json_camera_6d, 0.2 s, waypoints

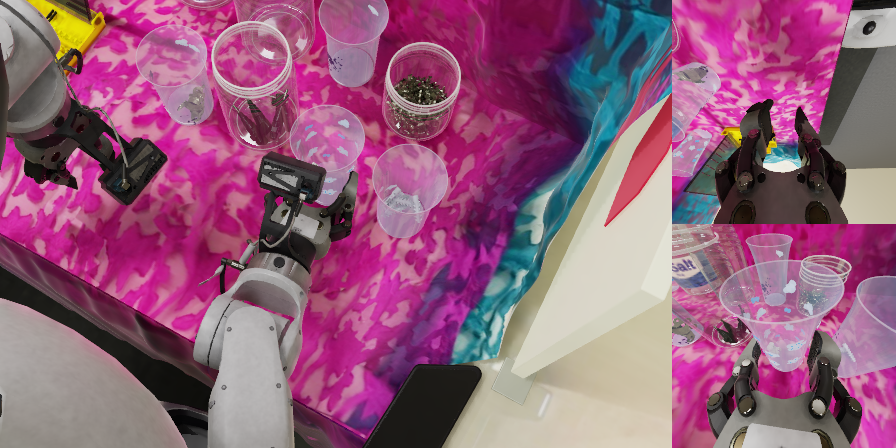R -11 -64 949, 33 -79 52, 94 32 -12, 68. L -301 -66 901, 0 32 95, -56 79 -27, 28. Camera 946, 0 -32 -95
{"right": {"position": [-0.011, -0.064, 0.949], "rotation": [0.067, -0.529, -0.846, 0.941, 0.315, -0.122], "gripper": 0.068}, "left": {"position": [-0.301, -0.066, 0.901], "rotation": [0.831, 0.526, -0.181, -0.556, 0.787, -0.268], "gripper": 0.028}}

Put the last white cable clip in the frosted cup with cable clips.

{"right": {"position": [-0.006, -0.077, 0.963], "rotation": [0.083, -0.498, -0.864, 0.932, 0.345, -0.110], "gripper": 0.028}, "left": {"position": [-0.300, -0.067, 0.900], "rotation": [0.832, 0.524, -0.183, -0.555, 0.789, -0.265], "gripper": 0.028}}
